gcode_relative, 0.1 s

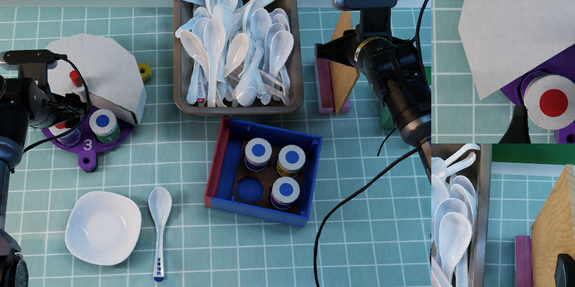R 525 -186 196, 64 2 -77, 4 -100 0, 5. L 430 309 123, 30 1 -95, 2 -100 -1, 59. Camera 53 40 1034, 33 0 -94, -1 -100 0

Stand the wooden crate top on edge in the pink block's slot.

T1 G91 G1 X0.3 Y-0.2 Z-4.5 A0.0 B0.0 C0.0 S0.0
T2 G91 G1 X0.0 Y0.0 Z0.0 A0.0 B0.0 C0.0 S59.9
